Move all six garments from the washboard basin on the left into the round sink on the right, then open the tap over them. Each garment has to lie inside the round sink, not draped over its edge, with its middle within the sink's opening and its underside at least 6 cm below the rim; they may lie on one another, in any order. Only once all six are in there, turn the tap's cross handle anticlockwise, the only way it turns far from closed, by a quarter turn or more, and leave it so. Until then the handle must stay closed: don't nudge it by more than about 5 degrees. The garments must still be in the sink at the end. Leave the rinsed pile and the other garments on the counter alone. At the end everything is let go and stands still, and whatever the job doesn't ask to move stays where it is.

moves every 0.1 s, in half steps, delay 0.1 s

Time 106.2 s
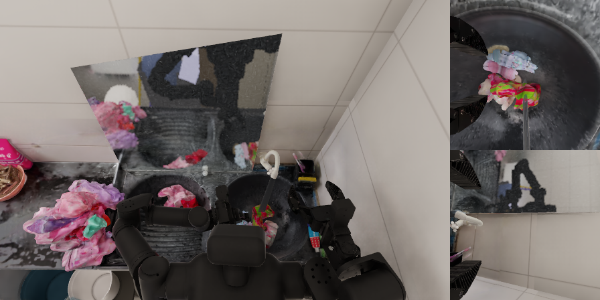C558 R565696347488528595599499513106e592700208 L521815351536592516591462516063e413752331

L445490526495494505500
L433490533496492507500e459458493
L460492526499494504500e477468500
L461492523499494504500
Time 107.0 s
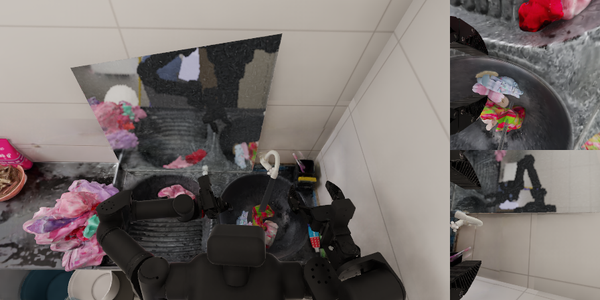C558 R565696347488528595599499513106e592700208 L500813360527595513592470526063e401742327

L445500526496494507500
L432500538496490507500
L460498526499494504500
L459504524499494504500e486478496
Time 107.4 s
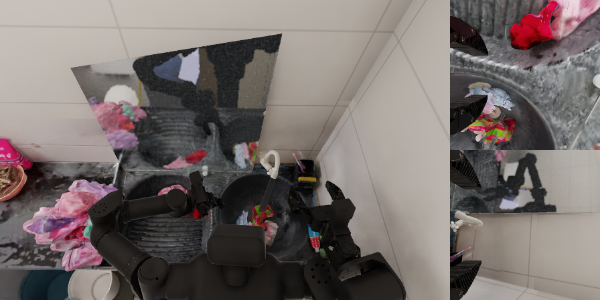C558 R565696347488528595599499513106e592700208 L490813364522597511592475531063e397739324

L447510525495494505500e485476492
L429514535496492507500
L458508522497494505500
L460510522497494505500
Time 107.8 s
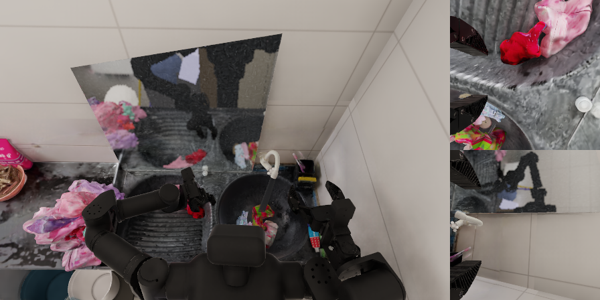C558 R565696347488528595599499513106e592700208 L479815369518598509591479536063e394735322

L449516525495494505500
L438520530496492507500
L458512522499494504500
L468508517499496502500
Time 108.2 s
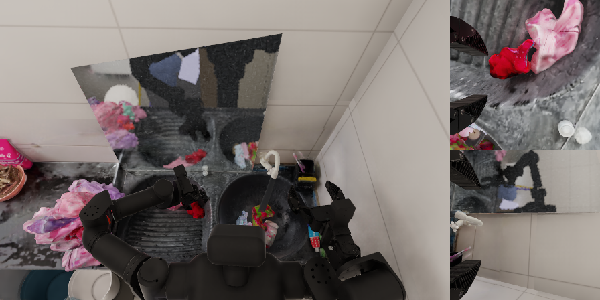C558 R565696347488528595599499513106e592700208 L469819373514599507590484540063e393734321

L469508517497496503500
L469508517499496502500
L475508513499498502500
L479506512
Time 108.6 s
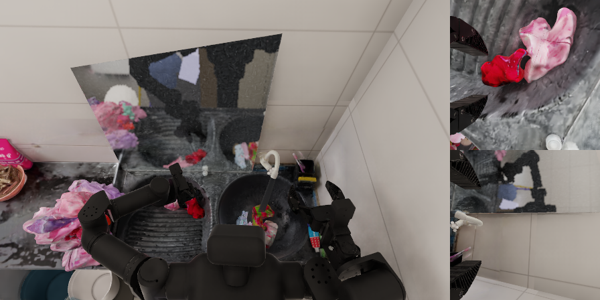C558 R565696347488528595599499513106e592700208 L464821375512599506590487542063e392734320

L484504511499498502500
L488502508
L490502507
L491502507500498500500
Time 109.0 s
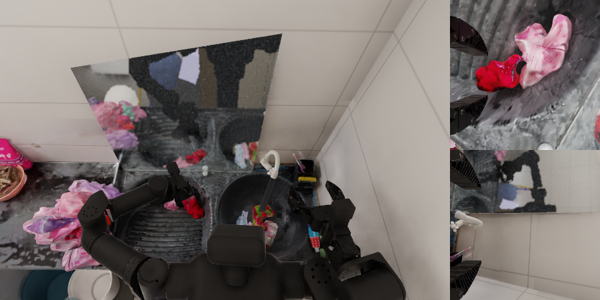C558 R565696347488528595599499513106e592700208 L460822377511599505589488543063e392734320

L491502507
L491502507501498502500
L491500505
L495500504
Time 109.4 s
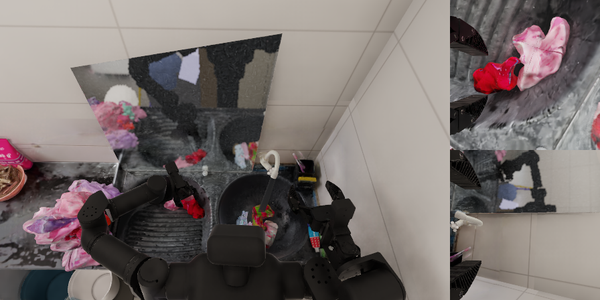C558 R565696347488528595599499513106e592700208 L459822378510599505589489544063e392734320

hold
hold
hold
hold
L505528505500498500513
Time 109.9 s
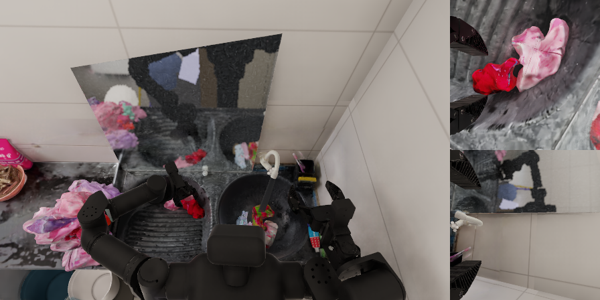C558 R565696347488528595599499513106e592700208 L458822378510599505589489544063e392734321

L510558506498496501513
L512572499496496501509
L508552498
L506544498
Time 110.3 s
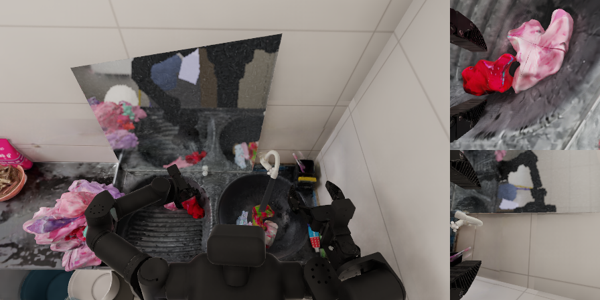C558 R565696347488528595599499513106e592700208 L460832379509599505588490546075e395737323

L504542501
L504538499
L504530499
L506526498
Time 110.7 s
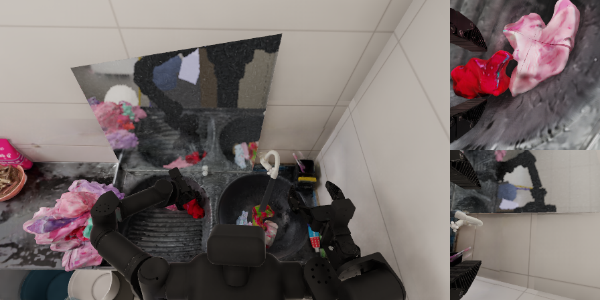C558 R565696347488528595599499513106e592700208 L460840380509599505588490547076e397741324

L505522496
L503516497
L504514499
L504512499
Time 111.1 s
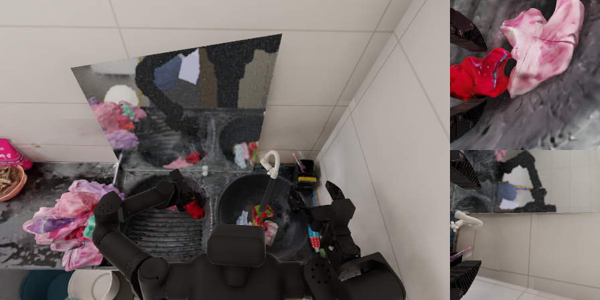C558 R565696347488528595599499513106e592700208 L461844380509599505588490547076e399742325

L504512499
L504512499
L504512499
L503508497
